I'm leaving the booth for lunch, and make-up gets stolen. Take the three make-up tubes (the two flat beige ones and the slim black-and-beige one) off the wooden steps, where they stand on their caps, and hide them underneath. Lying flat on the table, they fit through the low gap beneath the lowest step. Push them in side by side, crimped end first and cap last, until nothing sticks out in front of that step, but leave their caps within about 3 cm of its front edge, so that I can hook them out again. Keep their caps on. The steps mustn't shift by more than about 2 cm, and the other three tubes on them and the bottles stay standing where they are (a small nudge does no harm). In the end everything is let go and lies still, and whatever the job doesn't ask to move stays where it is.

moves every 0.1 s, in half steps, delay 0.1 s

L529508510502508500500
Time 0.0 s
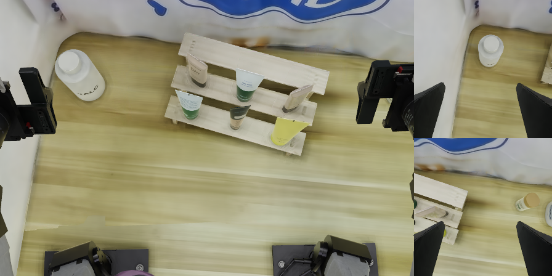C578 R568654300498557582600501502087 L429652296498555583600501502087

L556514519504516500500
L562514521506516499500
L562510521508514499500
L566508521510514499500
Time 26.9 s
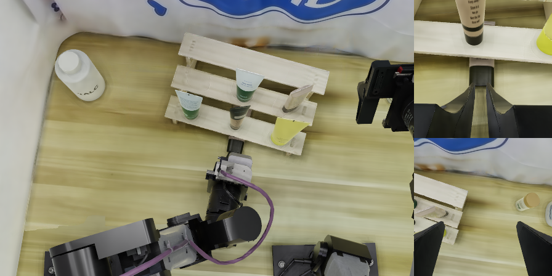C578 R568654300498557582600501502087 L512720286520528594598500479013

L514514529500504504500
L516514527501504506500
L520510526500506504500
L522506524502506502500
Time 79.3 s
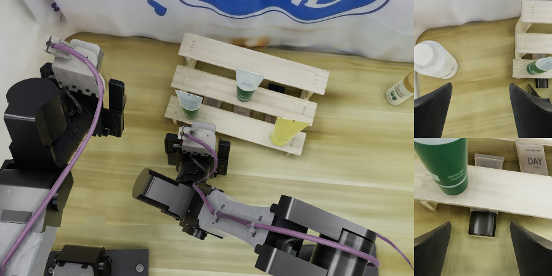C578 R496721293514539591599499485071 L455673303523556580596499473070

R506504473512502499500
R506504475512502499500
R504504474512502499500
R506504479508502499500
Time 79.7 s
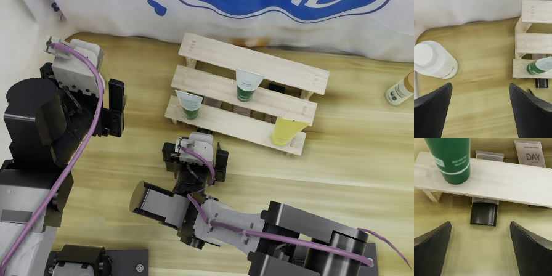C578 R496721290515534593599499484071 L455673303523556580596499473070

R503502486506500503500
R501498492504500504500
R501500490
R501500490
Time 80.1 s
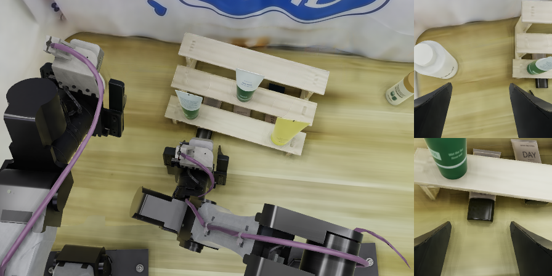C578 R497722289516533593599499484071 L455673303523556580596499473070

R501502490
R503502492
R505502494
R504500498
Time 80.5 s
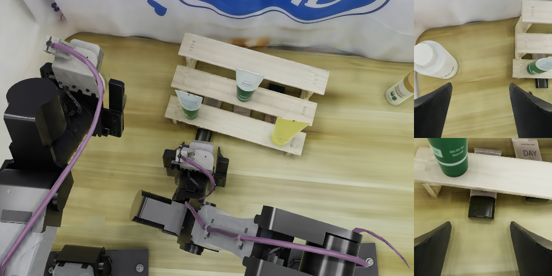C578 R497722288515532594599500484071 L455673303523556580596499473070

hold
hold
hold
hold
R500498500500500500460
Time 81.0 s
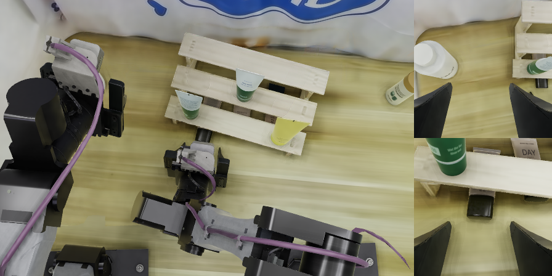C578 R497722288515532594599500484071 L455673303523556580596499473070

R500498500500500500460
R498498500500500502460
R498498500500500502480
R500498500500500502489
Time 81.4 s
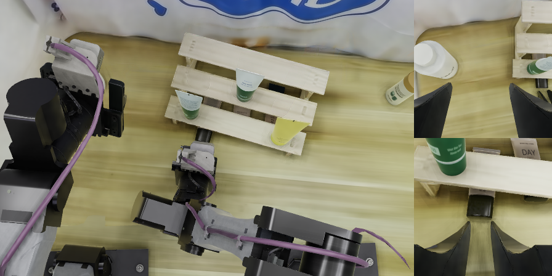C578 R497722288515532594599500484013 L455673303523556580596499473070

hold
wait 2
R498498504
R499498510502500500500
R501498516
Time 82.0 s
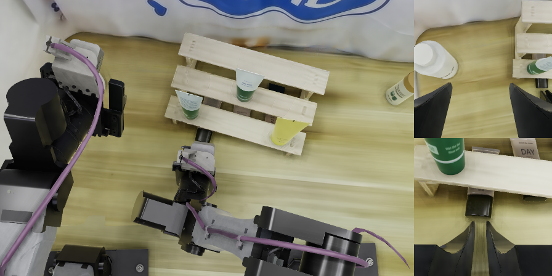C578 R497722288515532594599501484013 L455673303523556580596499473070

R504498518504500498500
R510500525503500494500
R515502533503502492500
R518504527501502488500
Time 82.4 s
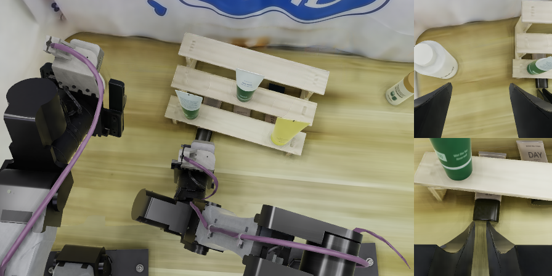C578 R495721291513529595599506485013 L455673303523556580596499473070

R518506525499502486500
R514508523499500488500
R514510525499502490500
R516514523499500488500
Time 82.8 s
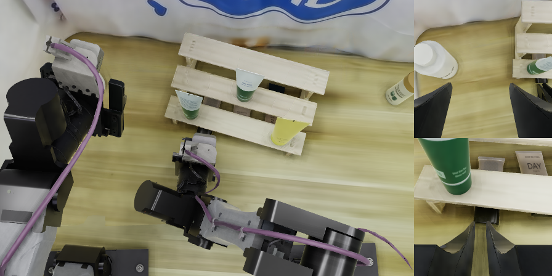C578 R496720294514527595599505485013 L455673303523556580596499473070

R514516523499500488500
R516520523497500486500
R516522519495500486500
R511522513495498488500
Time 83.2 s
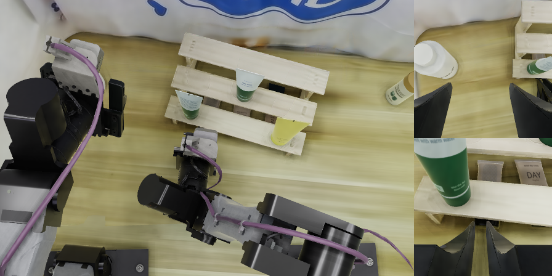C578 R497719297515525596599504484013 L455673303523556580596499473070

R509522507495498490500
R508522505493498491500
R506520505493500493500
R506520505493500493500
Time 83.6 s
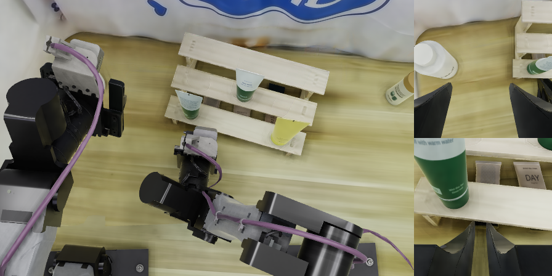C578 R498720297515525596599502484013 L455673303523556580596499473070

R502516506496500494500
R498508504
R496502502
R494498502
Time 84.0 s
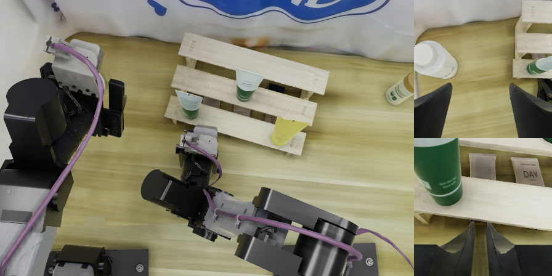C578 R499722297515527595599499484013 L455673303523556580596499473070

R494496502
R494496502
R496496502
hold
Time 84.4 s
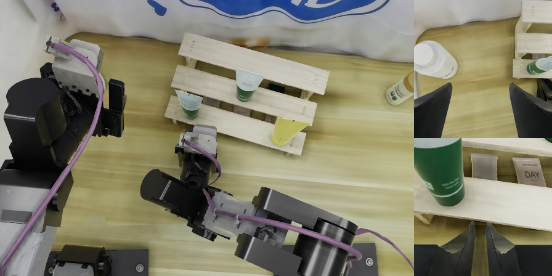C578 R498722298515527595599499484013 L455673303523556580596499473070

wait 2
R499496490
R498492480498500502500
R494486472499500506500
R487478469499500512500
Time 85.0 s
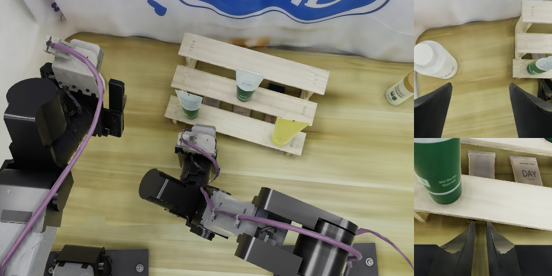C578 R500723296518529594598494483013 L455673303523556580596499473070

R487466461499498516511
R486456457498496520511
R488442459498494524521
R487436465498494526515
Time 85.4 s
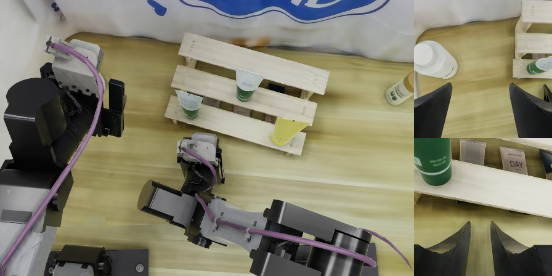C578 R502719290518533593598489485030 L455673303523556580596499473070

R493438466496492524524
R495442464494490523516
R499444462494488519525
R503448462493488515516
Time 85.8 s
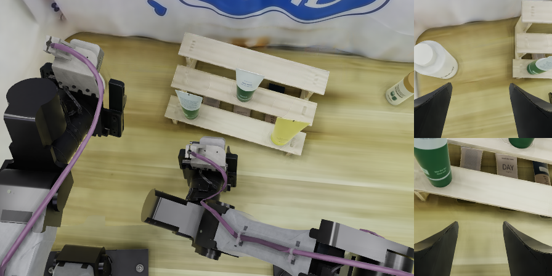C578 R503710285512537592599494489060 L455673303523556580596499473070

R500468472495492512509
R493482483497494512500
R491492489499496510500
R491492489501496510500
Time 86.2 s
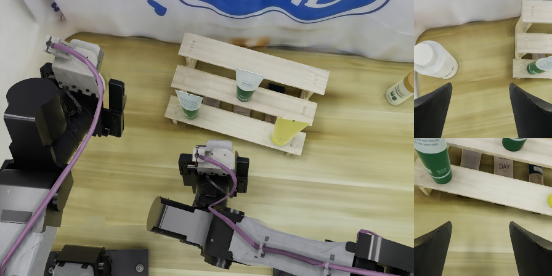C578 R504707283509540591600496492069 L455673303523556580596499473070

R493490491501496510500
R493490491501498508500
R498494494501498506500
R500500496
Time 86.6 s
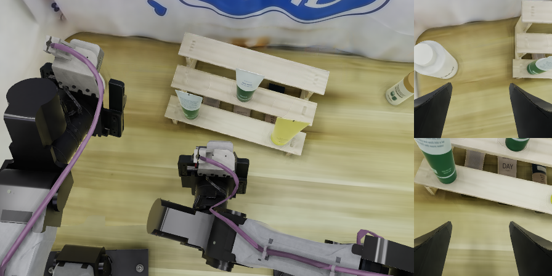C578 R503706282507540591600499493069 L455673303523556580596499473070

hold
R502504498
R502506498
R502504500
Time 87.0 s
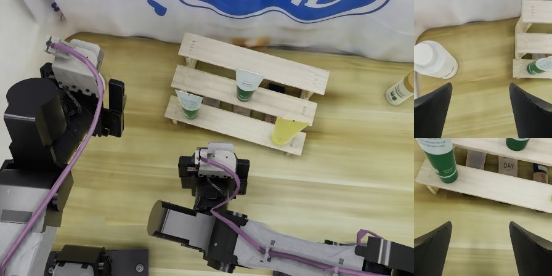C578 R503705281506540591600500493069 L455673303523556580596499473070

hold
hold
hold
hold
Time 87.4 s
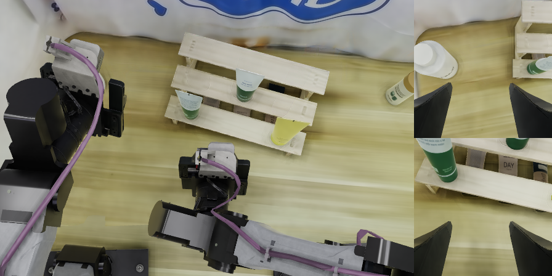C578 R503706281506540591600500493069 L455673303523556580596499473070

hold
hold
hold
hold
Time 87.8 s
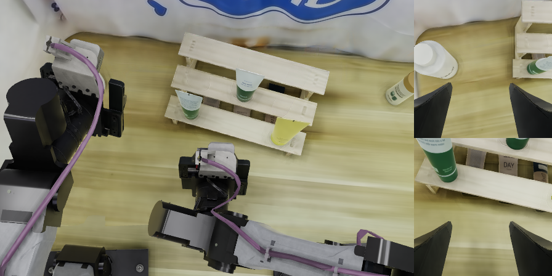C578 R503706281506540591600500493069 L455673303523556580596499473070

hold
hold
hold
hold
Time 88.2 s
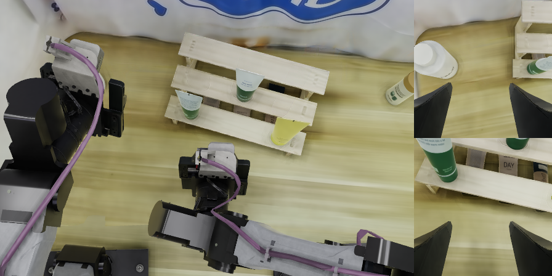C578 R503706281506540591600500493069 L455673303523556580596499473070

hold
hold
hold
hold
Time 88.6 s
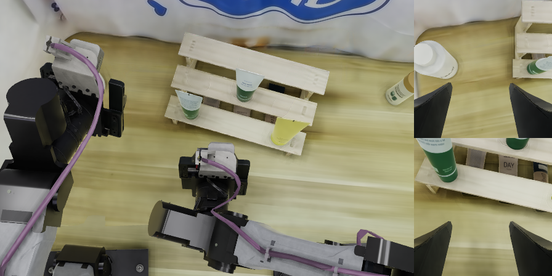C578 R503706281506540591600500493069 L455673303523556580596499473070

done
